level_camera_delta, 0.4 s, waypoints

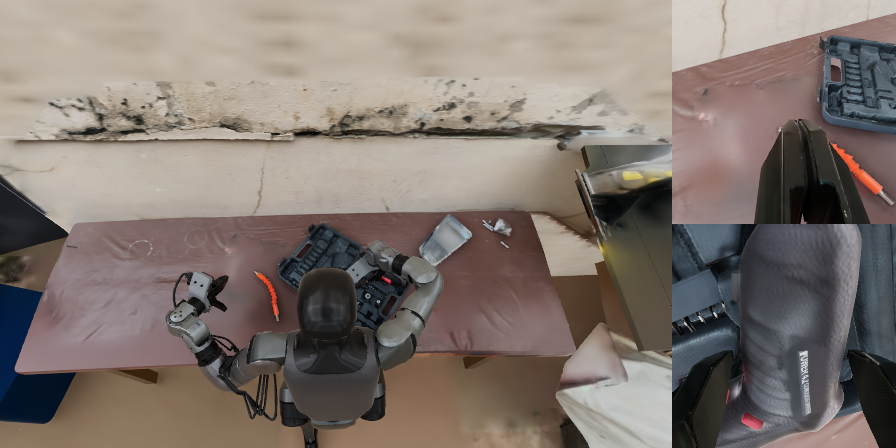R 129 1101 486, -4 100 7, -56 -8 82, 62. L -294 952 393, 44 38 82, 88 -2 -47, 0. Camera 1139, 2 86 52, 100 -2 0

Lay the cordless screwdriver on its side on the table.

R500472499500500500459 L500500500
